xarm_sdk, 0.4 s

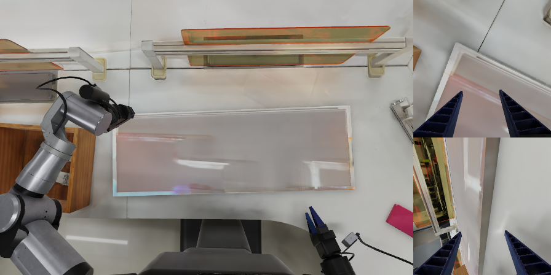R 89 -335 66, 85 18 -50, -49 -10 -86, 71. L 415 331 125, 9 2 -100, 50 -86 3, 61. Camera 304 3 1011, 6 4 -100, 0 -100 -4
right.set_servo_cartesian([88.7, -334.7, 66.2, -120.2, 0.0, -78.1])
right.set_gripper_position(587)
left.set_servo_cartesian([415.2, 331.5, 125.2, 178.3, -5.2, 30.2])
left.set_gripper_position(499)

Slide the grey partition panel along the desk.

right.set_servo_cartesian([88.8, -334.8, 66.3, -120.2, 0.0, -78.0])
right.set_gripper_position(593)
left.set_servo_cartesian([442.0, 276.8, 103.4, 178.8, -6.3, 18.3])
left.set_gripper_position(508)
